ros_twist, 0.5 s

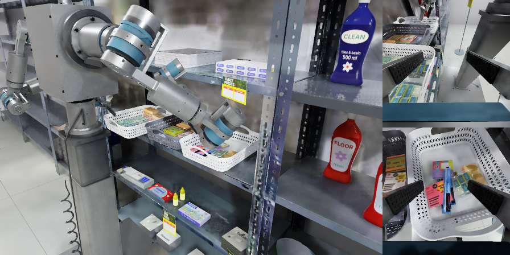R 437 -233 85, 61 -9 -79, -16 -99 -1, 93. L 202 219 112, 11 -89 -45, -99 -12 0, 93. Camera -352 -954 551, 65 67 -37, 72 -69 1

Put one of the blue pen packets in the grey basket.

right_twist: {linear: {x: 0.027, y: -0.003, z: -0.087}, angular: {x: 0.00, y: 0.00, z: -0.02}}
right_gripper: {position: 0.093}
left_twist: {linear: {x: 0.000, y: 0.000, z: 0.000}, angular: {x: 0.00, y: 0.00, z: 0.00}}
left_gripper: {position: 0.093}
